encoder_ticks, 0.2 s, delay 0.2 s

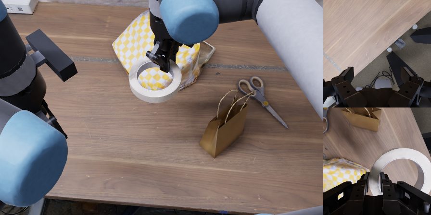R joints -165 -74 84 -99 -90 135, 546 37 274, 0 0 -100, -87 50 0, 19. L joints -205 -117 115 -90 -90 18, 335 247 326, 4 -1 -100, -68 -73 -2, 85. Camera 54 16 847, 54 4 -84, 7 -100 0
173,1201,3000,917,1022,3587,19,-281,712,3356,1026,1029,2256,85

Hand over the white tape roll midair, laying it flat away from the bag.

173,1202,3000,916,1022,3587,0,-283,739,3385,891,978,2272,85
